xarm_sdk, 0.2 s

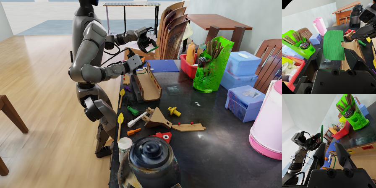R 211 -132 194, 95 28 11, 26 -58 -77, 23. L 289 -55 216, 10 -97 -24, -95 -2 -31, 56. Camera -124 -886 519, 33 78 -54, 92 -39 0
right.set_servo_cartesian([210.7, -131.5, 194.1, -82.1, -38.9, -78.5])
right.set_gripper_position(242)
left.set_servo_cartesian([289.1, -55.3, 215.7, -127.3, -66.7, -138.8])
left.set_gripper_position(580)

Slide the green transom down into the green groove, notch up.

right.set_servo_cartesian([221.8, -111.7, 204.9, -79.0, -36.5, -80.6])
right.set_gripper_position(229)
left.set_servo_cartesian([289.1, -57.5, 220.5, -124.7, -66.5, -141.5])
left.set_gripper_position(153)
